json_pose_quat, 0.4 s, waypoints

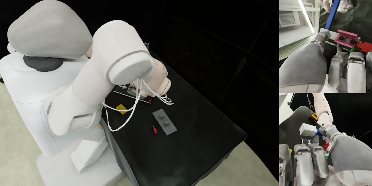R 306 -71 282, -25 96 -10, 5 12 99, 11, tips -41 -87 195, -39 -105 194, -22 -78 97, -3 -80 91, 16 -85 80. L 413 17 240, -30 -86 41, 64 -50 -58, 33, tips -45 76 196, -43 118 197, -25 78 97, -3 80 93, 15 86 83. Camera -18 -594 950, 36 49 -79, 80 -61 -1
{"right": {"position": [0.306, -0.071, 0.282], "rotation": [0.112, 0.064, -0.740, -0.661], "gripper": 0.011, "thumb": [-0.041, -0.087, 0.195], "index": [-0.039, -0.105, 0.194], "middle": [-0.022, -0.078, 0.097], "ring": [-0.003, -0.080, 0.091], "little": [0.016, -0.085, 0.080]}, "left": {"position": [0.413, 0.017, 0.240], "rotation": [0.224, 0.311, 0.445, -0.809], "gripper": 0.033, "thumb": [-0.045, 0.076, 0.196], "index": [-0.043, 0.118, 0.197], "middle": [-0.025, 0.078, 0.097], "ring": [-0.003, 0.080, 0.093], "little": [0.015, 0.086, 0.083]}}

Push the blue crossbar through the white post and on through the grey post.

{"right": {"position": [0.313, -0.067, 0.282], "rotation": [0.110, 0.063, -0.740, -0.660], "gripper": 0.000}, "left": {"position": [0.413, 0.018, 0.240], "rotation": [0.222, 0.312, 0.445, -0.810], "gripper": 0.035, "thumb": [-0.044, 0.077, 0.196], "index": [-0.043, 0.117, 0.196]}}
